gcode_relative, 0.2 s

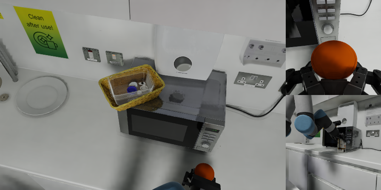R 490 -160 103, 81 -15 -57, -18 -98 0, 68. Camera 135 1 1025, 60 14 -79, 22 -97 0

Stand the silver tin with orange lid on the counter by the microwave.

G91 G1 X-10.6 Y2.2 Z14.8 A0.0 B0.0 C0.0 S84.8
